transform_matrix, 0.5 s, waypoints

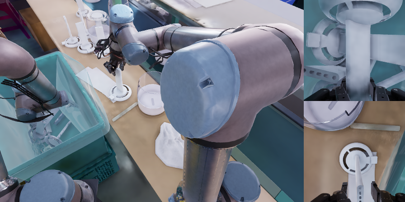R 520 118 163, 19 17 -97, -68 73 0, 45. L 509 626 -185, 9 20 -98, 74 -67 -7, 41. Camera -112 13 749, 60 -6 -79, -6 -100 4
right matrix: -0.707 -0.681 0.190 0.520 -0.658 0.732 0.174 0.118 -0.257 -0.002 -0.966 0.163; gripper: 0.045
left matrix: 0.668 0.740 0.085 0.509 0.715 -0.669 0.203 0.626 0.207 -0.074 -0.975 -0.185; gripper: 0.041

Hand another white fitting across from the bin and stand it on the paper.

right matrix: -0.708 -0.681 0.187 0.513 -0.657 0.733 0.179 0.115 -0.259 0.004 -0.966 0.210
left matrix: 0.655 0.750 0.091 0.504 0.726 -0.658 0.201 0.619 0.210 -0.066 -0.975 -0.113; gripper: 0.001
